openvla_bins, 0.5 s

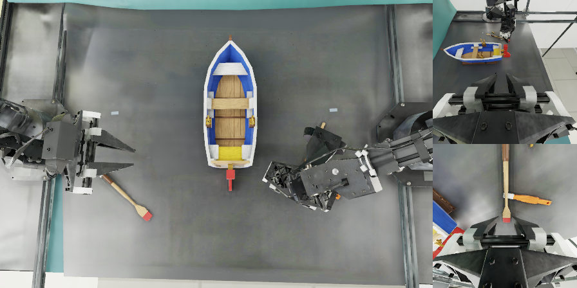R 179 107 784, 5 21 98, 89 44 -14, 34. L -176 26 650, 86 13 49, -5 98 -18, 22. Camera 816, -3 -18 -98

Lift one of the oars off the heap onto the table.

128 128 128 128 128 127 113 128 128 128 128 128 128 74
